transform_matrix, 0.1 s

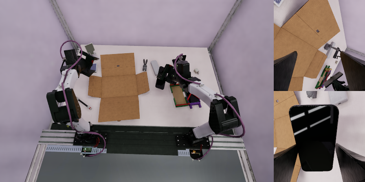R 375 -130 130, 69 43 -58, 5 -83 -56, 72. L 432 318 177, 77 -19 -61, 51 -38 77, 87. Camera -187 29 930, 49 1 -87, 3 -100 0
right matrix: 0.722 0.047 0.690 0.375 -0.361 -0.826 0.433 -0.130 0.590 -0.562 -0.579 0.130; gripper: 0.072
left matrix: 0.374 0.511 0.774 0.432 0.906 -0.382 -0.185 0.318 0.201 0.770 -0.605 0.177; gripper: 0.087

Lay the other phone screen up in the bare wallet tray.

right matrix: 0.771 0.081 0.632 0.365 -0.227 -0.892 0.391 -0.161 0.595 -0.445 -0.669 0.121; gripper: 0.031
left matrix: 0.387 0.638 0.665 0.398 0.893 -0.439 -0.099 0.340 0.228 0.633 -0.740 0.145
